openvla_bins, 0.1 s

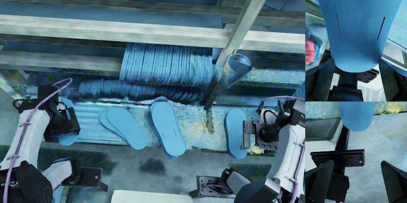R 394 180 712, -1 35 94, 99 15 -5, 86. L -358 143 771, -13 39 91, 90 -34 27, 77. Camera 858, 3 -50 -87

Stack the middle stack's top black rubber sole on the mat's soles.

128 128 128 128 128 128 255 123 129 135 128 128 128 106
